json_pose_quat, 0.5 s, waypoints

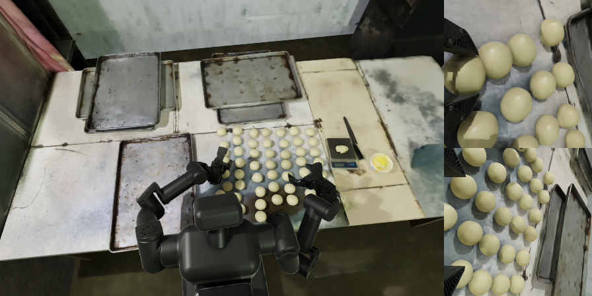R 378 -438 139, 76 31 -57, 38 -92 0, 108. L 522 -74 23, 63 -30 -72, -42 -91 0, 56. Camera -122 -14 1347, 48 -3 -88, -9 -100 -1
{"right": {"position": [0.378, -0.438, 0.139], "rotation": [0.090, -0.869, -0.174, -0.455], "gripper": 0.108}, "left": {"position": [0.522, -0.074, 0.023], "rotation": [0.083, 0.904, -0.200, 0.368], "gripper": 0.056}}

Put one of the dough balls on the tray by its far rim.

{"left": {"position": [0.523, -0.061, 0.064], "rotation": [0.082, 0.905, -0.201, 0.366], "gripper": 0.053}}
